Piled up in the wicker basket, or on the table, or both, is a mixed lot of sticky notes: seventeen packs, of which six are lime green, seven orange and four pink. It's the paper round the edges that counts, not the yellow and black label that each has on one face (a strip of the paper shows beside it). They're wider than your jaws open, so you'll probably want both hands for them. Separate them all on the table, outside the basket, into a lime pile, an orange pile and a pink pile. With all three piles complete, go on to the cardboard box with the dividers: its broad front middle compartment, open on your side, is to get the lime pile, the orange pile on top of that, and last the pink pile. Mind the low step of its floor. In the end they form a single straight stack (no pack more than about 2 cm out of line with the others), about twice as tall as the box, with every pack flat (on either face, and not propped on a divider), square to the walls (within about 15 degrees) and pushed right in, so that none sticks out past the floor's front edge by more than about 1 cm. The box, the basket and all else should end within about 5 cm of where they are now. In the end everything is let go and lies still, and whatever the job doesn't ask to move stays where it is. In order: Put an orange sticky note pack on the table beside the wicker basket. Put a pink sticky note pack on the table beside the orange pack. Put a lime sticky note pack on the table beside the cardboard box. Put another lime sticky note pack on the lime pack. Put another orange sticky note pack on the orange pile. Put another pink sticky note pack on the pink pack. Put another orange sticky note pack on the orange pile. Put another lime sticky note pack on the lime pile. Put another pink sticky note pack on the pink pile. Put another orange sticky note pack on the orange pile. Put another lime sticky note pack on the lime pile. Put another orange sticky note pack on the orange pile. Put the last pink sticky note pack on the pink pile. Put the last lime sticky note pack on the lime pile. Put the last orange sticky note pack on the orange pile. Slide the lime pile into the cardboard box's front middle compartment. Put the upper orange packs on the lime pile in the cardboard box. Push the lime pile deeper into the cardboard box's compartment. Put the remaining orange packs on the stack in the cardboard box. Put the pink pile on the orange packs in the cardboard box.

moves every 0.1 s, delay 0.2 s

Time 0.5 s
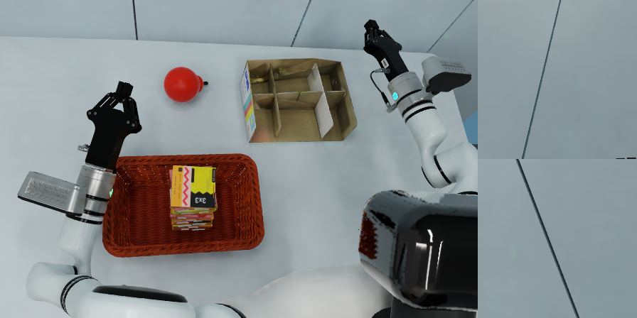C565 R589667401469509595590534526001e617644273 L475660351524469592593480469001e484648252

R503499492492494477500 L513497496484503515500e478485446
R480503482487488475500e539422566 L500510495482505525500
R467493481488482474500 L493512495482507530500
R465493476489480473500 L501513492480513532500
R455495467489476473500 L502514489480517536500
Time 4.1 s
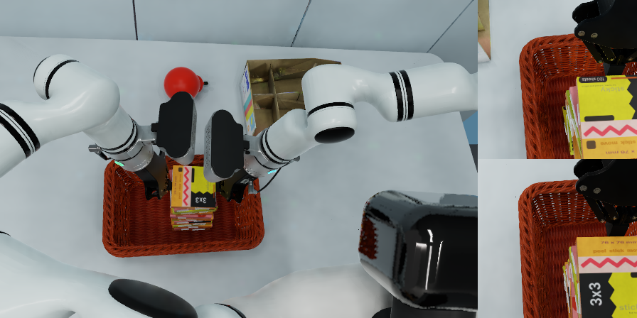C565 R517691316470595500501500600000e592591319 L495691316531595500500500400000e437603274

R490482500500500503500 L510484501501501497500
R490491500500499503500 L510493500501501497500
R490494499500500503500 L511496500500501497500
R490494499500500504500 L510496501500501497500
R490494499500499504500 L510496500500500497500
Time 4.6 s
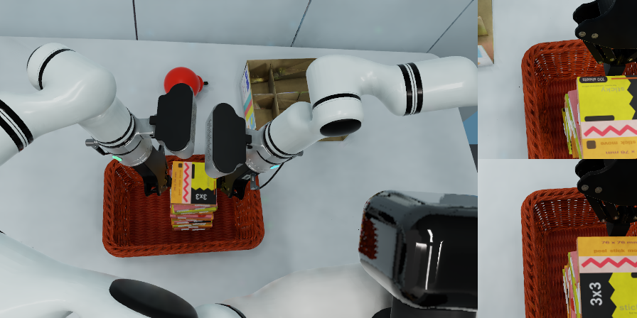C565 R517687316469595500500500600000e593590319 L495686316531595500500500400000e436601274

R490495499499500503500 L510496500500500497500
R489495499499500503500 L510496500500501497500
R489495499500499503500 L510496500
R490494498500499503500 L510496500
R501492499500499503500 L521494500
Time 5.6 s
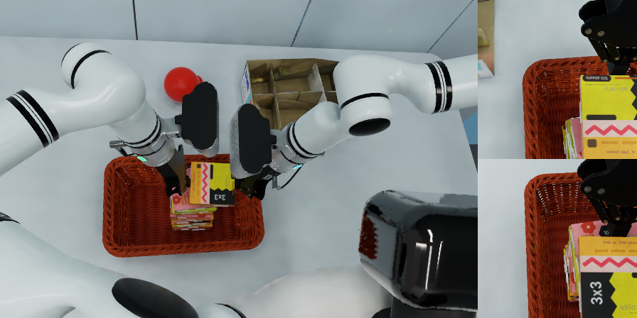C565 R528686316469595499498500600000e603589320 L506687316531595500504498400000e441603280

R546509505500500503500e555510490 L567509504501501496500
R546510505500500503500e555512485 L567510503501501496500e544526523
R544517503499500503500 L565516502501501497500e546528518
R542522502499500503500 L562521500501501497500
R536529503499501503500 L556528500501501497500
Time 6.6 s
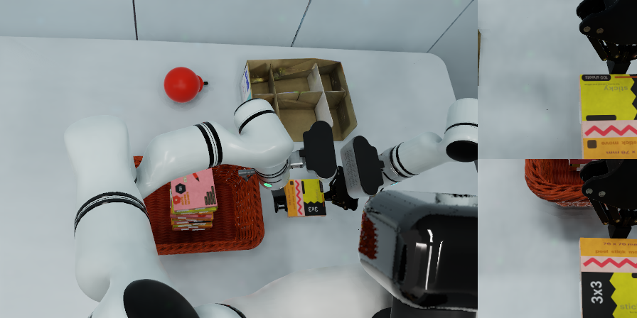C565 R576712321469595499492499600000e643602307 L554714320531595502506500400000e479625295

R494534497499501503500 L515532497
R491523497e493526488 L512520496
R499511499500501501500e499517488 L502509498500499499500
R508505497499501499500 L494503497500499500500
R507502499 L495500499
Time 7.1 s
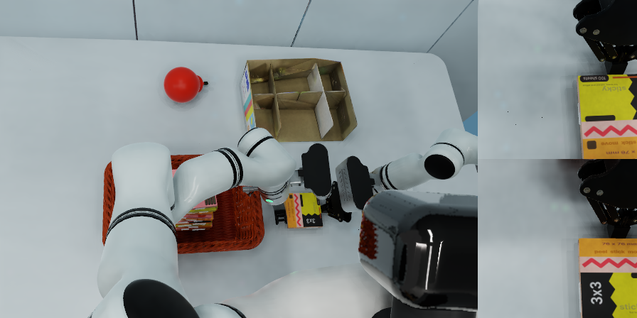C565 R580731320468595498493500600000e641617300 L558732319531595502506500400000e490632291

R503500502 L495501501e496496503
R501500501 Le498496504
L500498502
hold
hold
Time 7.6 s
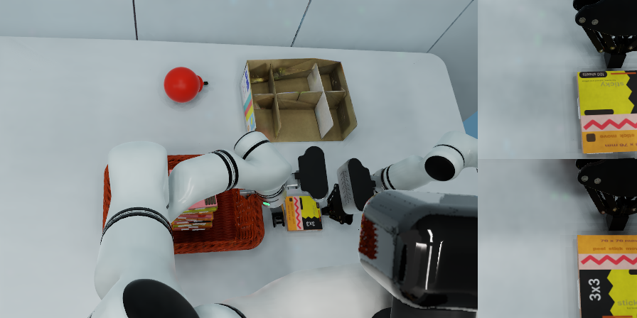C565 R581732319468595497493501600000e642618299 L557732318532595502506500400000e488631291

hold
R501488501 L500488500
R500476501 L500477500
R497461502 L495462502
R495450502 L490452502
R489446503502499500500e510471507 L483448503
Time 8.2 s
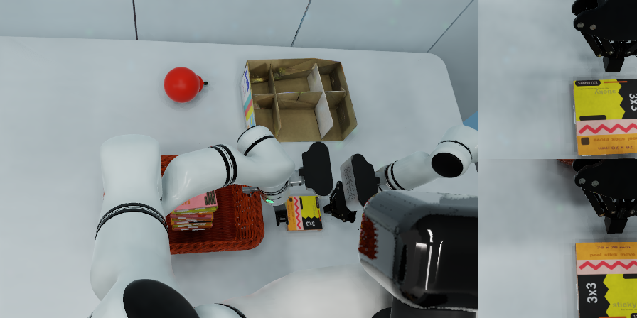C565 R581725319468595497495502600000e644614300 L557725318532595501506499400000e485629293

R485446502e505473508 L477448502
R477451498 L468453503501501501500
R469455498501500499500 L462457502
R459463498 L452466501500501501500
R453471497 L447473500e458486482
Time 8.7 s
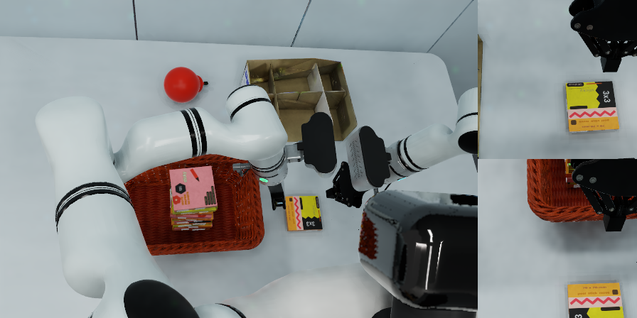C565 R572699319468595498497501600000e645601305 L548699318533595502505500400000e470618297

R447480495500499501500 L441483499499500501500e458491474
R443486494 L440490496
R442491494501499500500 L439494496499499501500
R441492493 L439495497
R443494492500499500500 L441497497499499501500
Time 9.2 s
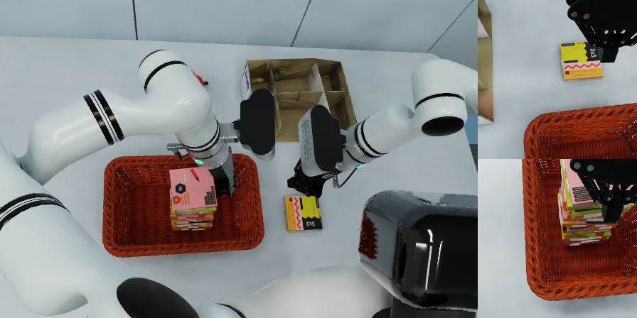C565 R548687319468595499500501600000e626599316 L521687317532595501501500400000e450610287

R445497492 L442498497499499501500
R458503492 L456503497e486499474
R469507492500500500500 L468508497e493505481
R485505496 L485507497
R494501497 L495502498
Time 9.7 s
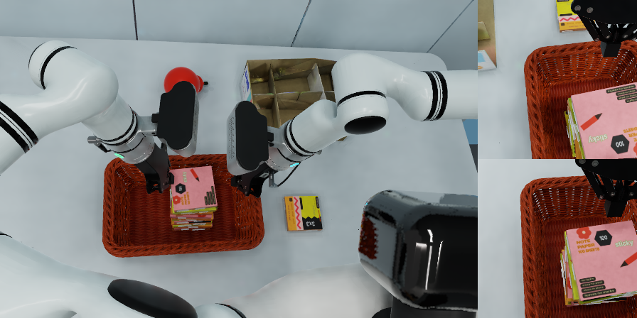C565 R523686317468595500500500600000e602600319 L495686317531595500499501400000e437605273

Re501505499
Re501505499
R501502498
R501502499
hold
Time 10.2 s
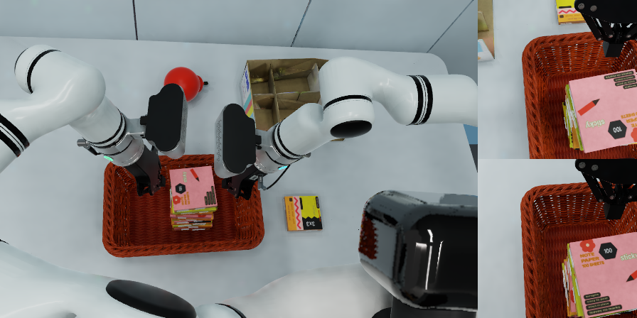C565 R520687316469595500501500600000e599601318 L492687316531595500500500400000e437606271

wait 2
R499500501500497500500 L501500499500498500500
R499500503500494501500 L501500498500495500500
R499500505500493501500 L500501497500493500500
R499500506499492500500 L500501496500491500500
R497505506499493500500 L501506496500492500500
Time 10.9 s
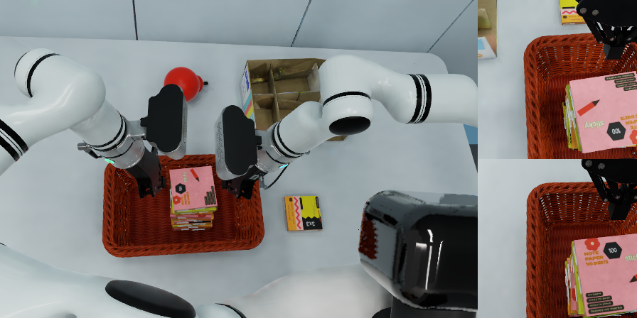C565 R520687316468595498493500600000e599602318 L492687316532595501505500400000e436606270

R496512504500494500500 L502512497501493500500
R495516500500497500500 L504516498500496500500
R496517498 L505517498
R495510498 L506510501
R494503498 L508503501
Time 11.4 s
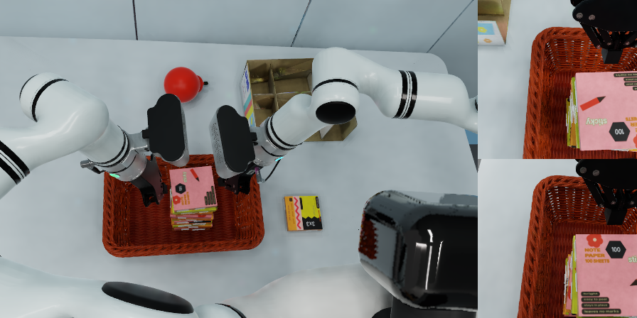C565 R518692319468595495483500599000e597604317 L493692314531595505516500401000e436609266

R492499498 L508500502
R492498498 L508499501
R493495498 L508496500500500499500
R491492498499500503500 L509493501501500497500
R490484498499500504500 L509485501501500497500
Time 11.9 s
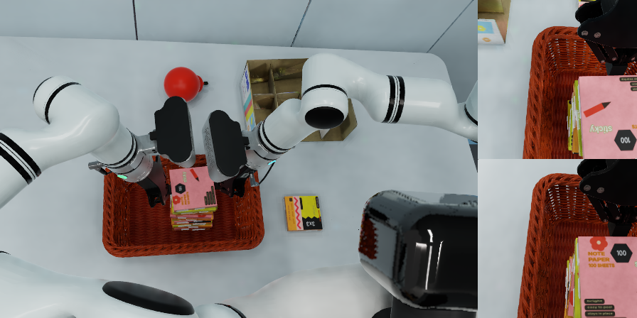C565 R517694318470595495483500599000e594605317 L495694315530595505517500401000e437610268

R490477498499500504500 L511478501501500496500
R491482498500499503500 L510484501501501497500
R491491498500499503500 L510493501
R490494497499500503500 L510497500e503505501
R490495497499500503500 L510497500e502506500
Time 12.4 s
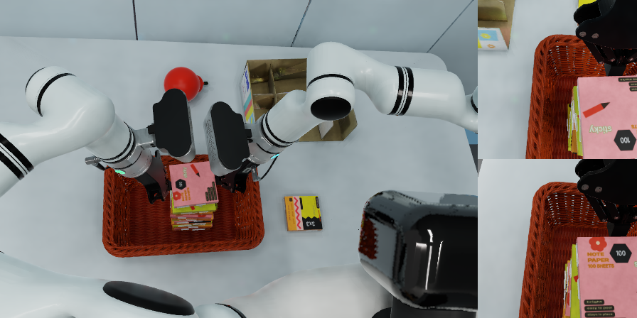C565 R517689319469595495484500599000e595602317 L495689315531595506517500401000e436608268

R490495497 L510497501
R490495497500499503500 L510497500
R490495497500499503500 L510497500
R491495497500499503500 L510497500
R496487494500501503500 L516489499500502497500
R502479492500503503500 L521481498500504497500
R517486487500507503500 L536487495501508497500
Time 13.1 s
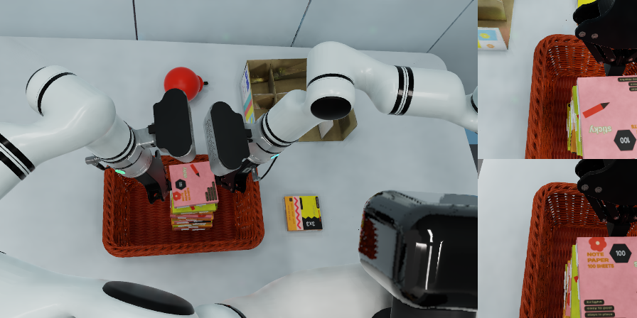C565 R517688318469595495484500599000e596602318 L495688315531595505517500401000e437609269

R530495482500510503500 L549496491501512497500
R537506479500511503500 L557506488501515497500
R537511480500512503500 L558511489501515497500
R537515480500511503500 L558515487500514496500
R536516481501511503500 L558517488500514496500e536528521
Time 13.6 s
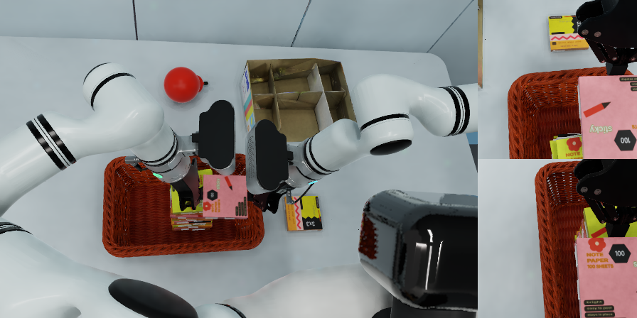C565 R533688310469595500503500600000e611603318 L511688310531595499499500400000e443612278

R536518481501512503500 L558519487500514497500e540528519
R536519480500512503500 L558520485500513497500
R535521481500512503500 L557520485500514497500
R534523482501512503500e544531455 L557521485499514496500
R533525483501512503500e544529446 L556523485499513496500
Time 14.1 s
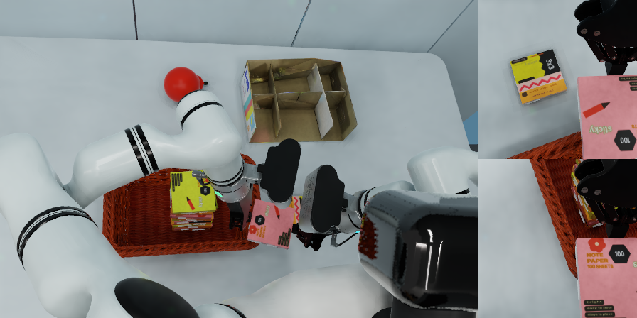C565 R556699299470595508525500597000e631614308 L535700304530595492476499403000e461623288

R532526483500513503500 L555525484499512497500
R527526485500511503500 L549524485499510497500
R522525489500509502500e526511445 L544523486500509496500
R517524492500508502500e518511447 L537522487500507497500
R513525492500508503500 L533522487499506497500
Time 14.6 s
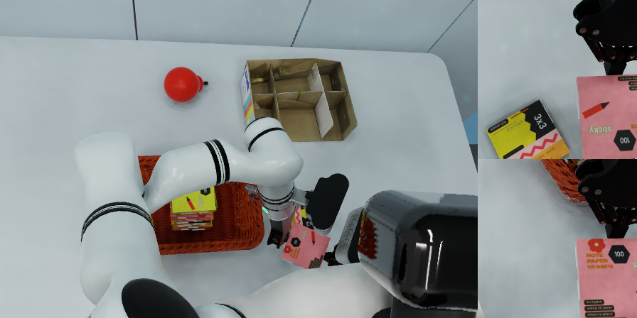C565 R575714290471595514543500590000e649624284 L555715300528595486456499410000e482629292

R508525495501505502500 L528522489499505497500
R504524497501503502500 L524523489498503497500e524501499
R498520499e496510473 L518520490498502498500e519499501
R495517501e495511474 L515515493
R499510495499502502500 L505508498500500499500
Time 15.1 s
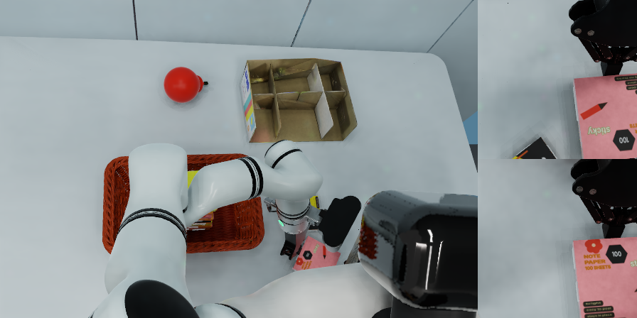C565 R584728286473595517551499586000e654627267 L564729297527595483448500415000e494632291

R505503492499501500500 L496502502
R505500496 L496500503
R504500497e501499493 L497501502e500495505
L501500499e502495505
hold
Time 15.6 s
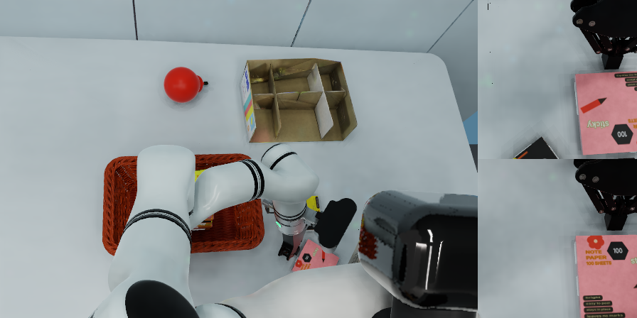C565 R585732284473595517552500585000e653629260 L564732297528595483447500415000e496632291

hold
hold
R498487501 L499487500
R498474501 L499474501500500501500
R493458508500497500500 L490459507501498501500
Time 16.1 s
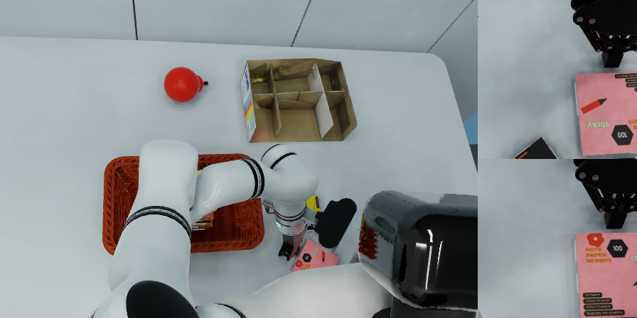C565 R585731284473595516552500585000e654628260 L564731297528595483448500415000e495630293

R491449512500495500500 L484448510501496501500
R478449522501491501500e495498535 L469451518501493501500
R472455526501489499500e483503549 L461456522501490500500
R460463531501486500500 L451467525501487501500
R454469535501483501500 L447474525501485501500
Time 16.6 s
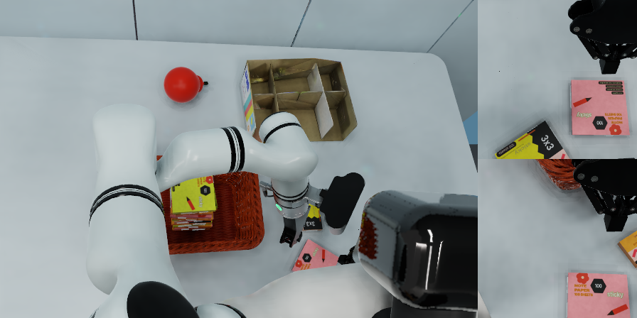C565 R579709290472595514545501589000e653625271 L557708301529594485455500411000e481622298

R452473536501483501500 L443477522500484501500
R450475532501483500500 L442478518499484501500
R448475528501484500500 L440478513499484501500
R445475525501484500500 L440478510500484501500
R444475520500484500500 L439479505500483501500e459486462
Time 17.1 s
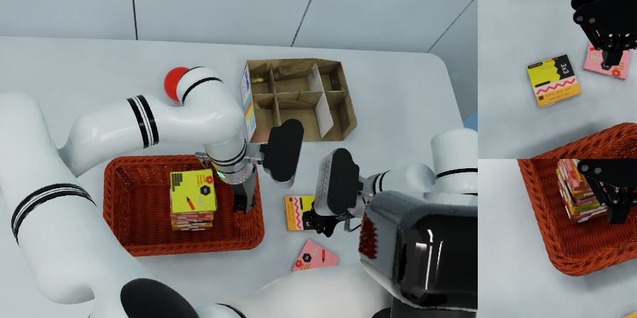C565 R556694307469595505519501598000e634620302 L531694312532595494480500402000e457612292

R442475516500484500500 L438479501500483501500e462486458
R442485514500485500500 L438489496499484501500
R442494513500485500500 L439497496499484501500
R460509507500490500500 L459511496499489500500
R477521502500495501500 L479523497499494500500
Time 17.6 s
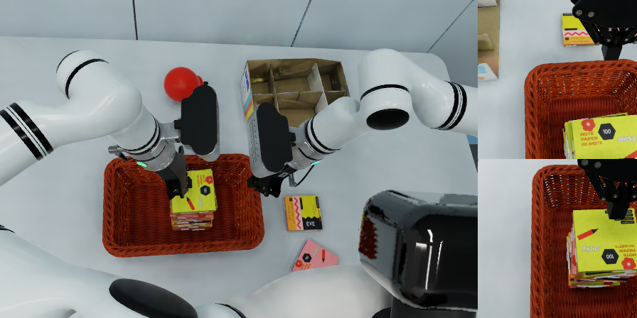C565 R528684317469595497490500599000e609611315 L501684315532595504509501400000e438604274

R493517499 L494517497499497500500
R497505499 L499505498e502508498
hold
L502501499
hold
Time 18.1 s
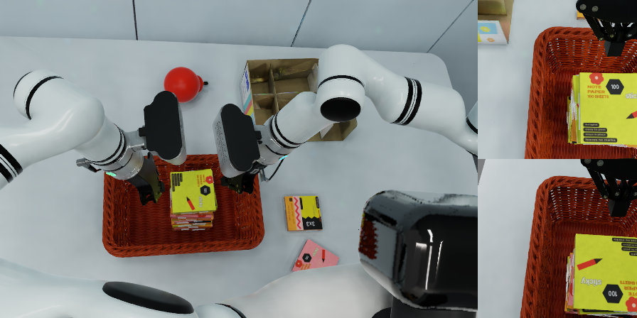C565 R520690318468595494482500598000e598612315 L492689314531595506517501401000e435606266

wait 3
R500501500502501500500 L501501500502501500500
R499502499504502500500 L501502500505502501500
R499503497506502501500 L500504499508502501500
R499504497508502502500 L501505500510502501500
R499505497508502501500 L500507500510502502500
